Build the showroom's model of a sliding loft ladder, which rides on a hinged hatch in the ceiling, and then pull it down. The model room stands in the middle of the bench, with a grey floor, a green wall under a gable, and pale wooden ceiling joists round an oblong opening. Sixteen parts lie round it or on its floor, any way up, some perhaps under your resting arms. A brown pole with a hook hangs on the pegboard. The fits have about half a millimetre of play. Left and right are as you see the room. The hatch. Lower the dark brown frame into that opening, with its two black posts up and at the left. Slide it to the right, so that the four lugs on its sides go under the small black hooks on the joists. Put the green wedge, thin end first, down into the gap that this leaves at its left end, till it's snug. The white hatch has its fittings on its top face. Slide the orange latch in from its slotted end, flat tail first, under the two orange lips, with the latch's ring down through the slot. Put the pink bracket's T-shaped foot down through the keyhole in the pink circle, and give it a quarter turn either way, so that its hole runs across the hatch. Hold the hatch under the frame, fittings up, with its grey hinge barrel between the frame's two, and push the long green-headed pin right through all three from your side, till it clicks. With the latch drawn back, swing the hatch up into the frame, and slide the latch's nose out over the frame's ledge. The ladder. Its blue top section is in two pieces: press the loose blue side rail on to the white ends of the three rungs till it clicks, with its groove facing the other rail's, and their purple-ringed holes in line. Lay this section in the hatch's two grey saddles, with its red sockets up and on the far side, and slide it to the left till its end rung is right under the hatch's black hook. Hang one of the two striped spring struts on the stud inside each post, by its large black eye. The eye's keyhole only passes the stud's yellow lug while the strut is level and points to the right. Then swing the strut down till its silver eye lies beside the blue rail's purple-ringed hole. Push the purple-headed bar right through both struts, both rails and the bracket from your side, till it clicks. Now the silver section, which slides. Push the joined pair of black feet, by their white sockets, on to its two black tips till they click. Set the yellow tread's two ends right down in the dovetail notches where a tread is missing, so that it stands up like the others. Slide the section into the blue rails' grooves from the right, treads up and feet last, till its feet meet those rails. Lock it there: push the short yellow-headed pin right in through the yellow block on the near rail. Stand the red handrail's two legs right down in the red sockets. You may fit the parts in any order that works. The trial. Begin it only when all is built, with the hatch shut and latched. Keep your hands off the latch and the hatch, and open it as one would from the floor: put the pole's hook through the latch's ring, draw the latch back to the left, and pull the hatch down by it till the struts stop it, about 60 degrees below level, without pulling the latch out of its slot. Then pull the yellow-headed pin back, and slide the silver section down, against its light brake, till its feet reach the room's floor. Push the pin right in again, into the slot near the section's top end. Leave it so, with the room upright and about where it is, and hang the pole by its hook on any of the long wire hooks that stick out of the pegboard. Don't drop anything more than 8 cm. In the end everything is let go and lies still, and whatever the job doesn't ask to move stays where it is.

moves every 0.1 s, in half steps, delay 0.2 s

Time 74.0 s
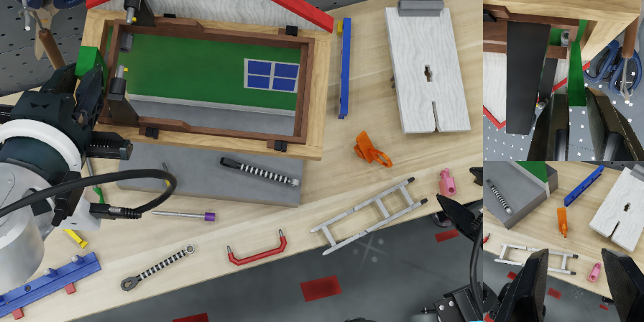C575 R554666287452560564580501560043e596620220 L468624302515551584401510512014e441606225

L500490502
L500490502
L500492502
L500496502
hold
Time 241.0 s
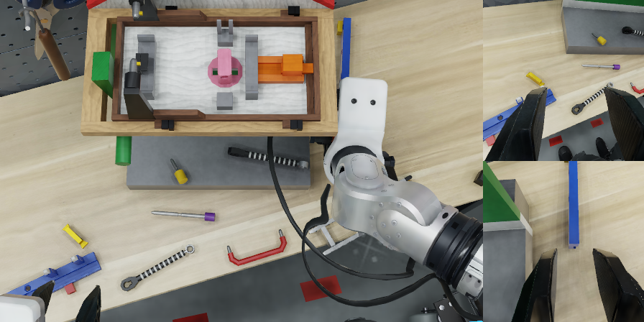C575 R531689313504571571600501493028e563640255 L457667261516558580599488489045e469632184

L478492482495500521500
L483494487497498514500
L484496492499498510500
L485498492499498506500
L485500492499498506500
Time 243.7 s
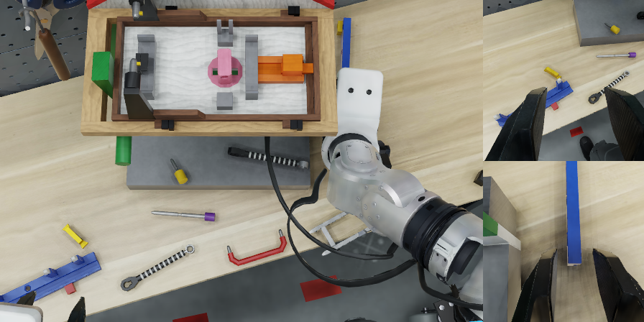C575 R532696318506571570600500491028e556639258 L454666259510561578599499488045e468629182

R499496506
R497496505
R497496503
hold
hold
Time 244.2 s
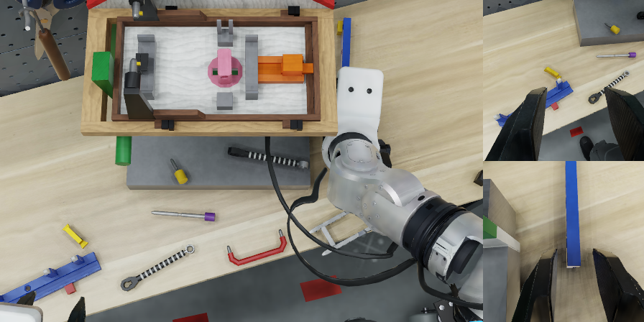C575 R532696319506571570600500491028e555638258 L454666259510561578599499488045e468629182

hold
hold
R498498501
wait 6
R500500500500498500472
R500500500500498500472
R500500500500500500486
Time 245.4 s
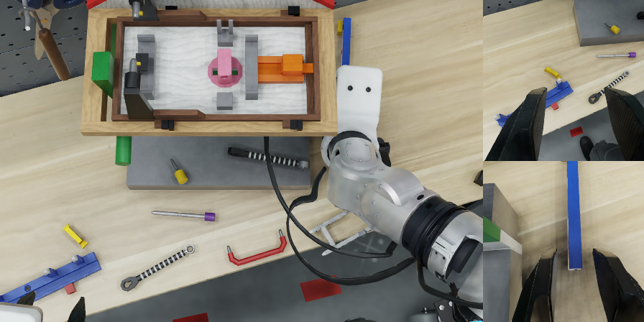C575 R532696319506570571600500492014e556638258 L454666259510561578599499488045e468629182

R502502499500500500491
R502502499500500500491
R502500500500500500491
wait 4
R501486496
R502472492
R498460491 L506496518506512510500
R494458490 L513492536513524520500
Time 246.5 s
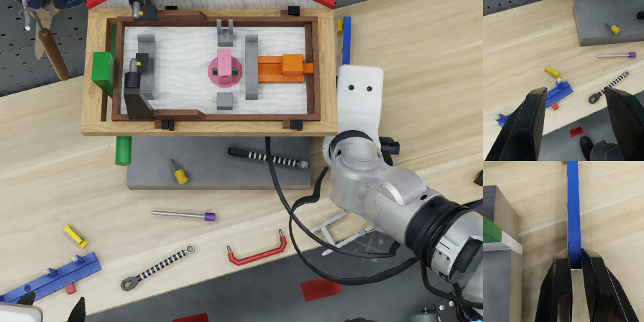C575 R532694319506570571600499493009e557638258 L454666259510561578599499488045e468630182

R487468464495492511491 L521490547518532525500
R479480437491484520491 L526492544517532523500
R478486449493486519491 L520498528511522515500
R482480450493484519491 L519500521509520513500
R495480439493484519491 L521498522509520515500
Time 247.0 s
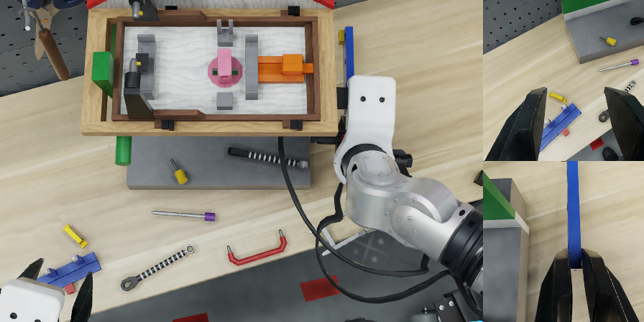C575 R532688311497573569600505499009e568639253 L457663267515554583594517471045e465631185

R498480425491482520491 L524496527510524517500
R495476424490480522491 L527496525510526517500
R498474425490478522491 L529498524510526519500
R503478433491480520491 L526498521508524517500
R483482444490476524491 L531498522508528518500
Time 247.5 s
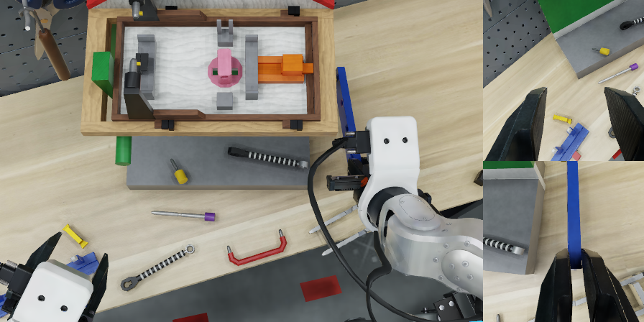C575 R533685295479576562598517512009e579637245 L461662272523550583585531458045e462632189

R469486453488474530491 L535498525509532523500
R454490463488474532491 L541500525510534525500
R446492468488474532491 L542504521510536527500
R437492474488474532491 L541506519510536527500
R434492475486472531491 L539506516510536527500
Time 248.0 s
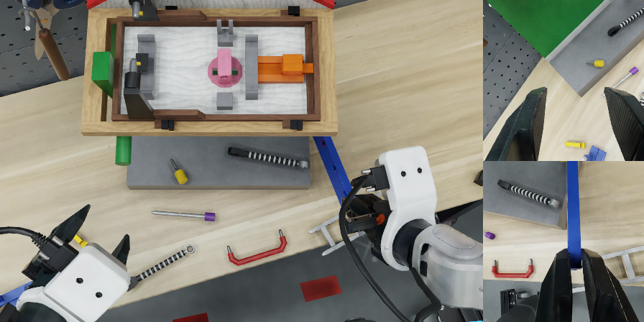C575 R527682285453573550588537529009e585633242 L468661278533549581567548444045e458632194

R432490476486472531491 L540508514508536527496
R432490476486470530491 L538510512507536529500
R434488475487470528491 L537514509507536531500
R436488475485470527491 L535516507507534531500
R438486476483470525491 L532518506505534530500
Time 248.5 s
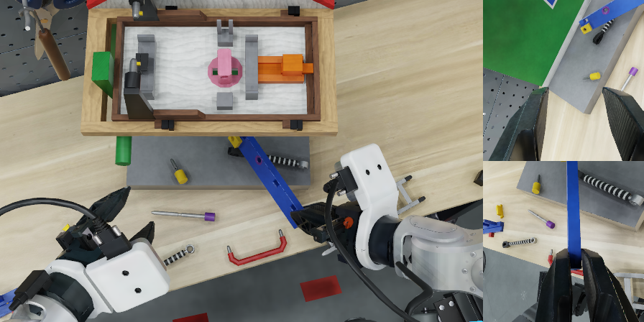C575 R511679281428562531568558544009e582634247 L476662281542552574538564434042e455632200

R440488476484468523491 L528518503505534530500
R463494482488480515491 L518514503501522521500
R469496486488480514491 L516514500501522521500
R468494490488478514491 L514514502503522521500
R469494492489478512491 L514512503503520521500
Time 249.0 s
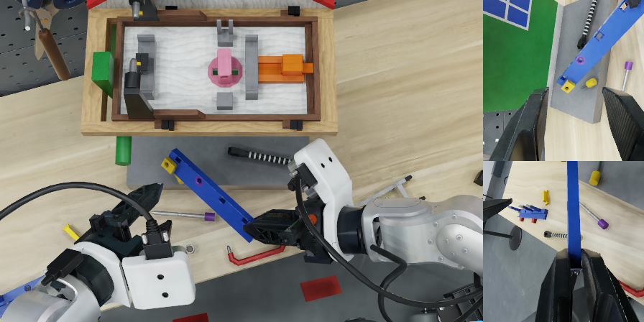C575 R500677277415552511550570551009e576635253 L480665282546558567512571431042e453632205

R487500495493488504491 L512516503502522523500
R497500497496496501491 L512518503501526529500
L508514502501520521500
R497496503 L504516499501518521500
R497494505 L502516500500520523500
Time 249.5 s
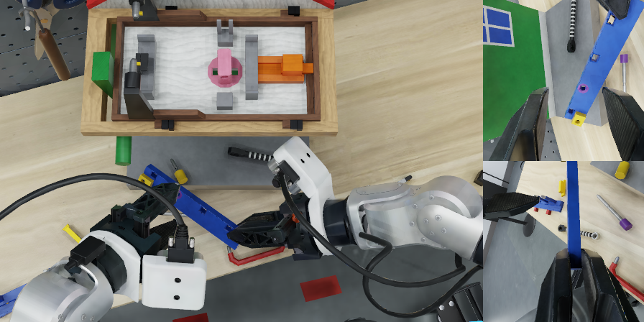C575 R496676275413549499541574553009e572635257 L483668283546565560485572433042e451631210

R497494505 L501514502500520523500
R497494503 L501516502500520523500
R497496503 L498518501502520525500
R499496504 L497516503502518525500
L498510501500510516500
